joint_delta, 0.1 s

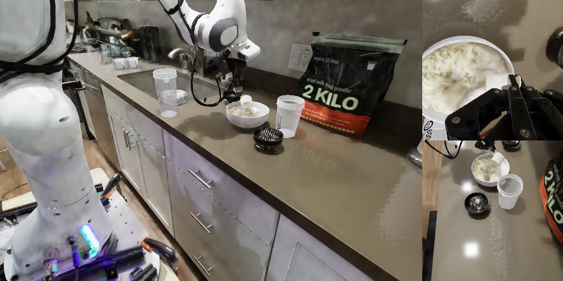R joints 2 12 7 -120 4 152 48, 647 111 113, 31 11 -95, 62 73 29, 3. Camera -2 -502 415, 55 66 -51, 77 -64 0

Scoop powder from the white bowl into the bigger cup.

R443437545404696584322497
